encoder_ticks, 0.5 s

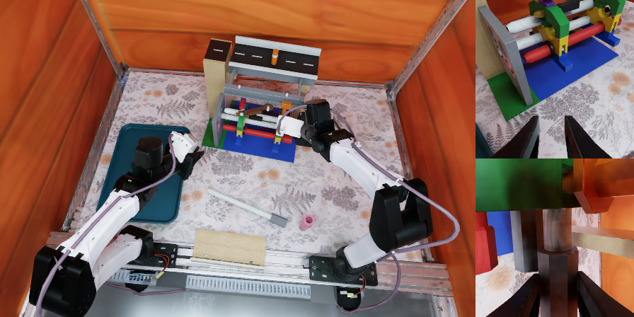R joints 24 93 65 -16 8 -68, 429 -157 148, 70 15 -70, 71 -10 69, 28. L joints -14 53 27 -1 25 13, 285 160 170, 67 -61 -42, -67 -74 0, 21. Camera -135 19 940, 47 2 -88, 8 -100 2
2319,3103,2784,1861,2134,1269,28,1887,2646,2350,2033,2331,2190,21

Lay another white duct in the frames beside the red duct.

2355,3138,2818,1862,2158,1287,0,1887,2646,2350,2033,2331,2190,22
